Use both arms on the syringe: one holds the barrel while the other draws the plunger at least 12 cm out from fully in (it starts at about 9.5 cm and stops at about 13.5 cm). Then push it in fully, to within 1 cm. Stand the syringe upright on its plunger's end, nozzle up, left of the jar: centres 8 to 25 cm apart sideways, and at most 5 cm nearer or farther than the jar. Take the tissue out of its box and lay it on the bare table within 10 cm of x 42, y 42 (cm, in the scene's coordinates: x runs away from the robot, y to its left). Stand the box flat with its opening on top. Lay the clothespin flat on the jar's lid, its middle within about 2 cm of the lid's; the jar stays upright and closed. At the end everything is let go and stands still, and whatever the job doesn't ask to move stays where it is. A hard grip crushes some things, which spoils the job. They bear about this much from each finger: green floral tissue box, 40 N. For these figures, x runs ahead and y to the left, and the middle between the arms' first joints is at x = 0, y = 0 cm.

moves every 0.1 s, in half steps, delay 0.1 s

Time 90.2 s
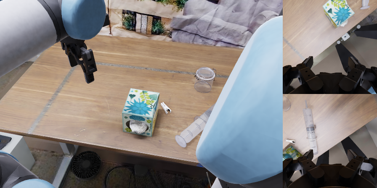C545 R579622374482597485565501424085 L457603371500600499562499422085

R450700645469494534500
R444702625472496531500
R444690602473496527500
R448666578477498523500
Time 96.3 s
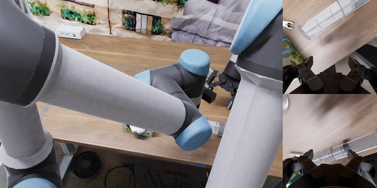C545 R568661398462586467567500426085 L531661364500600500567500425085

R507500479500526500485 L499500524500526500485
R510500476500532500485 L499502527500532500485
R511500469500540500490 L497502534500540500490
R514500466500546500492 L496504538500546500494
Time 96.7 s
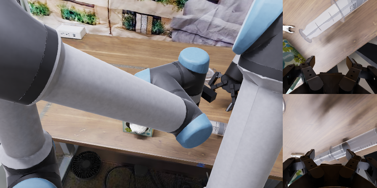C545 R569661395459586470559500419070 L531660367500600500559500419070

R513500467501542499500 L496504535500542500500
R514500466501546499500 L496504538500546500500
R514500463500548500500 L496504541501548501500
R513500467500544500500 L497504537501542501500
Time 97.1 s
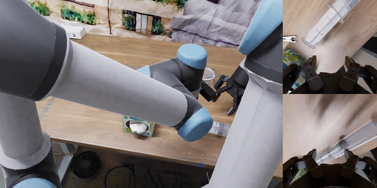C545 R571661391455587479543500410070 L530660371501600500543500409070

R514500466500546500500 L496502538501544501500
R514500466500546500500 L496504538499544501500
R513500467500544500500 L495504537499542501500
R513500467500542500500 L496504535499542501500
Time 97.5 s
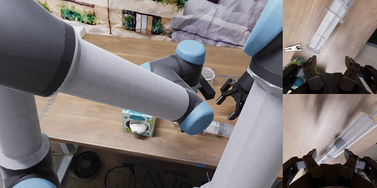C545 R573661387451586488523500403070 L530660377501600500523500403070

R513500470500540500500 L496504535499540501500
R511500472500538500500 L496504533499538501500
R511500474500534500500 L496504530499534501500
R510500476500532500500 L496504527499532501500
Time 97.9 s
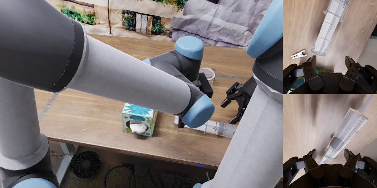C545 R574661383450586495509500400070 L530660380501600500509500400070

R508500477500528500500 L496504524500530503500
R508500480501526499500 L496504521501526501500
R507500482501524499500 L497504520501524501500
R507500484501522499500 L497504517500522500500
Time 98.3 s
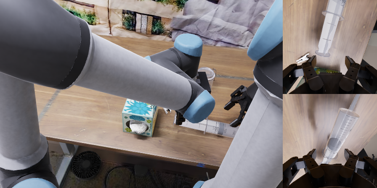C545 R576661381450587502496500400070 L530660383500600500496500400070

R506500486500520500500 L497504517499520501500
R506500489500518500500 L499504513499516501500
R504500490500516500500 L499504513499514501500
R504500490500514500500 L499504510499514501500
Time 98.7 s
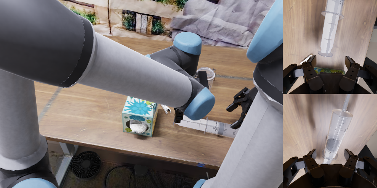C545 R576661379450587505489500401070 L530660385500600500489500401070

R504500490500512500500 L499504510499512501500
R503500491501512501500 L497504509499512501500
R503500491501512501500 L497504509500510500500
R503500491501510501500 L497506509500510500500
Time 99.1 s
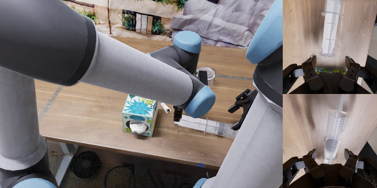C545 R577661378451587508483500401070 L530660387501600500483500401070

R503500491500510500500 L496506507500510500500
R503500491500510500500 L499504507499510501500
R503500494500510500500 L499504507499510501500
R503500494500510500500 L499504507499510501500
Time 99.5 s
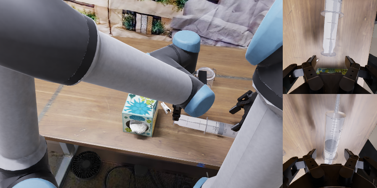C545 R577661377451587510480500402070 L530660387501600500480500402070

R503500494500510500500 L499504507500510503500
R503500494500510500500 L499504507500510503500
R503500491501510499500 L499504507500510503500
R503500494501508499500 L497504506500508500500
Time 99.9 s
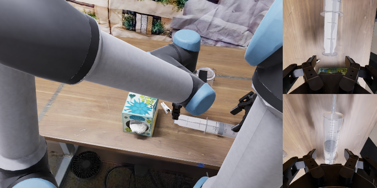C545 R578661376451587512475500403070 L530660388500600500475500403070

R501500496501506499500 L496506504
L497506503
L497506500
L497506500
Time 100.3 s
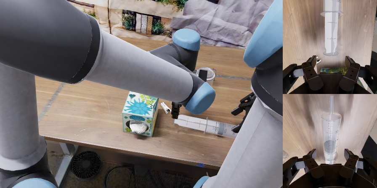C545 R578661376452587513474500404070 L530660389501600501473501404070

L496506499
L496506499
L497506497
L497504497
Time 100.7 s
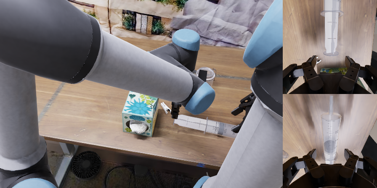C545 R578661376452587513473500404070 L529661389501600500473500404070

hold
hold
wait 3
R500512500500500500492 L501510501500500500494
R500522500500500500492 L501522501500500500494
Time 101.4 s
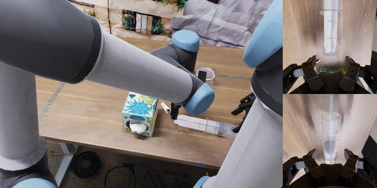C545 R578661376452587514473500404070 L529661389500600500473500404070

R500534500499500501492 L501534501500500500494
R499542499 L501542501
R499548499 L500546500
R499550499 L500548500
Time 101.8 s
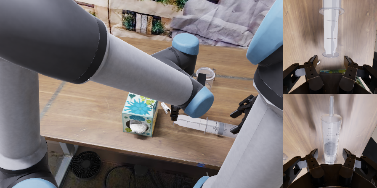C545 R578665376452587513473500404062 L529665389500600500473500404064

R499550499 L500550500
R499550499500502500500 L500550500
R499540499 L500538500
R499534499 L500532500
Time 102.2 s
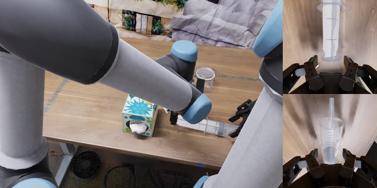C545 R578671376452587514473500404062 L529671389500600500473500404064

R499528499 L499526501
R499522499500500500460 L500520500500502500460
R499518499500500500460 L500516500500502500460
R500512500500500500460 L500510500500502500460
